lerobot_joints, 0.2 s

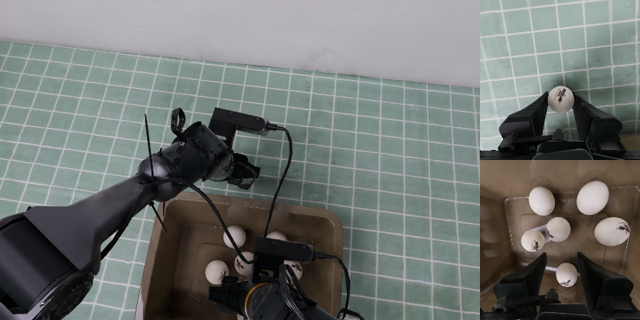R joints 59 101 -52 -3 33 61, 186 -11 39, 14 19 -97, 1 -98 -19, 51. L joints -33 122 -86 6 42 -31, 405 62 28, 27 -5 -96, -12 -99 1, 39. Camera 131 -9 753, 37 6 -93, 13 -99 -1
{"right_j1.pos": 59.0, "right_j2.pos": 100.6, "right_j3.pos": -52.4, "right_j4.pos": -3.5, "right_j5.pos": 33.0, "right_j6.pos": 61.3, "right_grip.pos": 51, "left_j1.pos": -32.6, "left_j2.pos": 122.2, "left_j3.pos": -85.7, "left_j4.pos": 6.5, "left_j5.pos": 41.8, "left_j6.pos": -30.6, "left_grip.pos": 39}

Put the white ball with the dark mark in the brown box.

{"right_j1.pos": 57.9, "right_j2.pos": 93.3, "right_j3.pos": -50.5, "right_j4.pos": -2.6, "right_j5.pos": 38.9, "right_j6.pos": 59.6, "right_grip.pos": 52, "left_j1.pos": -33.8, "left_j2.pos": 116.0, "left_j3.pos": -85.4, "left_j4.pos": 5.9, "left_j5.pos": 48.3, "left_j6.pos": -31.5, "left_grip.pos": 33}
